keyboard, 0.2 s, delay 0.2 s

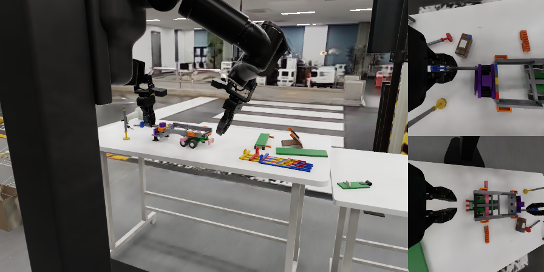R 76 327 1242, -36 91 21, 50 0 86, 20. L -280 356 1487, 10 98 14, -48 17 -86, 11. Camera 412, 0 27 96, 100 0 0

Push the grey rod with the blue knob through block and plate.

L> d5 s3 x11
